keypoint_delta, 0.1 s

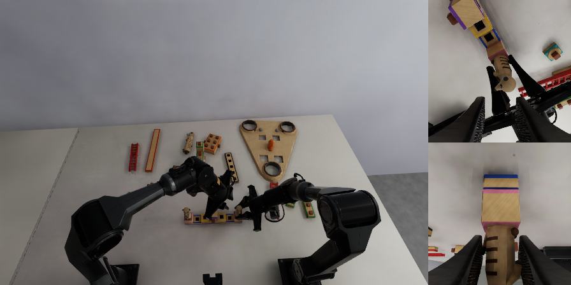R 73 818 303, -70 71 -2, 2 -1 -100, 32. L 24 709 300, 36 93 0, 45 -17 87, 27. Camera 887, -2 79 62, 100 3 0

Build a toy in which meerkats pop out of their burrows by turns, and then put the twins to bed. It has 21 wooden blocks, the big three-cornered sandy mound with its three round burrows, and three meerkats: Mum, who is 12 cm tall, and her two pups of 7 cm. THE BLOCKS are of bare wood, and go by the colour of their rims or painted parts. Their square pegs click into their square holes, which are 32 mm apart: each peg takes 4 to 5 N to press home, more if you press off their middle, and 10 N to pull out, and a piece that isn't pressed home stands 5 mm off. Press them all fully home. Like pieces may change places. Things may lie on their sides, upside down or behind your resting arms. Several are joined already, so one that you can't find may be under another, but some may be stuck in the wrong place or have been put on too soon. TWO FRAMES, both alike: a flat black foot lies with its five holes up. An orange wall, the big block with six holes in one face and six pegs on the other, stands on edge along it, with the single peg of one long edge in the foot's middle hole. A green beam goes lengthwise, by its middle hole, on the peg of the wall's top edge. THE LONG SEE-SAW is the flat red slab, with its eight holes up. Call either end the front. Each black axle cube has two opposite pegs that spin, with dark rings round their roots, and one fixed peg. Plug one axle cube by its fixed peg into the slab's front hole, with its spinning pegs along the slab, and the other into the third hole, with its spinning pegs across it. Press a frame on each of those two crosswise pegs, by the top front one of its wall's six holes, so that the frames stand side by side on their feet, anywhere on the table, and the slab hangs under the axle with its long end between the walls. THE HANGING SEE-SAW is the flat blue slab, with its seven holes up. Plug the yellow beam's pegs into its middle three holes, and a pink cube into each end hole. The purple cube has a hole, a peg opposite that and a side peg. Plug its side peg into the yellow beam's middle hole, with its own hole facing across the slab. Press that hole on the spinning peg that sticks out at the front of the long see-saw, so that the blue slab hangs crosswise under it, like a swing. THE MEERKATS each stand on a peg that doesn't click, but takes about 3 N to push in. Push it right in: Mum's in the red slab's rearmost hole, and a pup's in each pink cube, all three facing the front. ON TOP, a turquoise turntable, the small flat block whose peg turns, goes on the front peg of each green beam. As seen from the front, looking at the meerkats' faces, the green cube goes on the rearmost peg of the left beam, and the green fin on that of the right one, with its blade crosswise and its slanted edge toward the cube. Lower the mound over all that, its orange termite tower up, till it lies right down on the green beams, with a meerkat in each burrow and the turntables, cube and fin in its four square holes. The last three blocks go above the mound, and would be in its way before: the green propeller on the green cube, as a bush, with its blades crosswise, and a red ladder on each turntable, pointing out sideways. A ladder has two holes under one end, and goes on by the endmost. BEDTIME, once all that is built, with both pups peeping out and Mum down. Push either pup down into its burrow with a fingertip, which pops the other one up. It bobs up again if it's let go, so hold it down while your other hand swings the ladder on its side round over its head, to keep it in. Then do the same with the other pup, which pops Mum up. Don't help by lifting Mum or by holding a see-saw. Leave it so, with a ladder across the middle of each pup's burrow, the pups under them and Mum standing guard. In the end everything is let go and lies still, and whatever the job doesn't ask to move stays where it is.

R500500500501500468499500532 L500500500498501496502499504
